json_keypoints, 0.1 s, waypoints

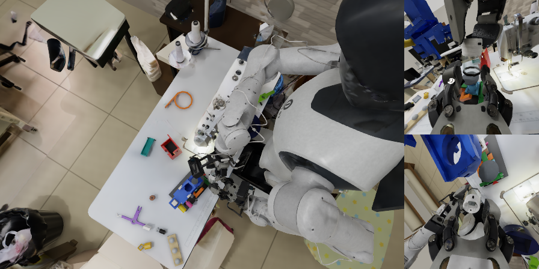R 210 253 233, -8 53 -85, 70 -58 -43, 53. L 197 275 179, 98 -5 20, 2 -93 -36, 39. Camera 237 308 1017, 12 -21 -97, -87 -50 0
{"right": {"points": [219.9, 189.6, 334.5, 184.9, 274.0, 248.6, 235.7, 232.0, 217.6]}, "left": {"points": [79.4, 281.7, 155.6, 197.5, 247.4, 168.5, 196.4, 302.9, 189.8]}}

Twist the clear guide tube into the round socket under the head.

{"right": {"points": [220.4, 175.4, 351.7, 185.3, 260.0, 265.9, 236.6, 217.5, 234.6]}, "left": {"points": [79.7, 282.4, 154.5, 197.1, 265.8, 175.5, 196.8, 284.5, 182.6]}}
